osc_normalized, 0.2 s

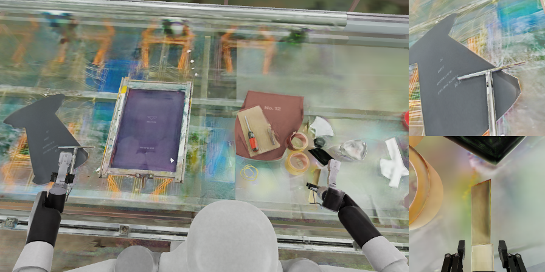R 382 -464 16, 43 -14 -89, -31 -95 0, 47. L 356 686 83, 61 38 -69, 7 -90 -43, 31. Camera 23 53 1254, 43 1 -90, 6 -100 1

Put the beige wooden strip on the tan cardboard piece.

[0.005, -0.001, 0.008, 0.000, -0.004, -0.001, -0.39, 0.000, 0.000, 0.000, 0.000, 0.000, 0.000, 0.11]
